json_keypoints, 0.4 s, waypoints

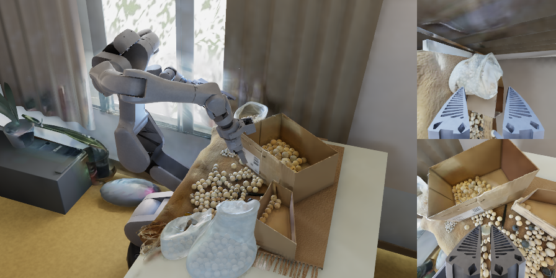R 532 -76 159, 21 37 -90, 55 -81 -21, 26. L 359 268 174, 93 1 -37, 37 -2 93, 119. Camera 880 -1466 1232, -28 78 -56, 94 34 0
{"right": {"points": [506.6, -121.0, 267.1, 519.3, -57.6, 163.5, 544.3, -94.5, 154.0]}, "left": {"points": [247.9, 265.7, 218.6, 385.2, 265.8, 238.2, 333.1, 269.2, 109.2]}}

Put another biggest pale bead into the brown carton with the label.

{"right": {"points": [600.7, -41.1, 360.4, 620.4, 21.1, 257.6, 646.4, -11.6, 251.4]}}
